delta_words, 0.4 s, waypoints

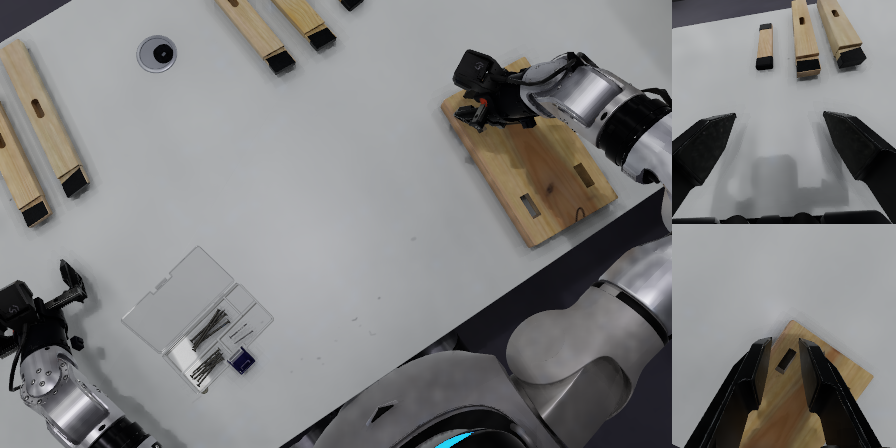R 169 710 285, -40 88 24, 47 -3 88, 26. L -392 741 55, -48 53 70, 85 10 51, 85. Camera 773, 0 98 18, 100 0 0

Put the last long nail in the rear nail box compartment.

R right 69 down 6 away 14 tipnear 1 cw 10 tipleft 2 open 1 L right 0 tipaway 0
